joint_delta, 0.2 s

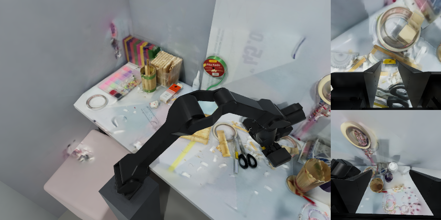R joints 0 71 74 -43 1 0, 359 -250 286, 77 -1 -64, 0 -100 2, 86. L joints -36 127 94 -36 -2 -4, 408 -39 18, 30 -18 -94, -53 -85 0, 36. Camera -124 3 699, 50 39 -77, 62 -79 0

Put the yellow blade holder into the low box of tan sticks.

L500502498504500500506
